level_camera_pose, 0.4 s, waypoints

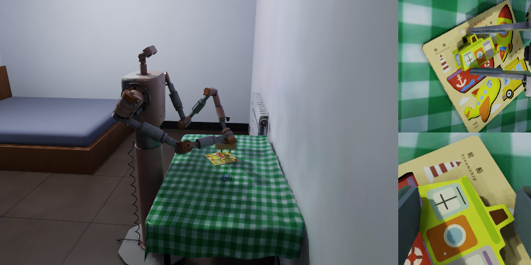R 184 827 1895, 7 74 67, 100 -2 -8, 49. L 182 708 1992, 24 82 -52, -9 -51 -85, 78. Camera 863, 0 34 94, 100 0 0
R546707724507574567600498492049 L545677748524582448491449415078

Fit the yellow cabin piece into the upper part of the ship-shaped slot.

R546708724507574567600498492044 L546677748
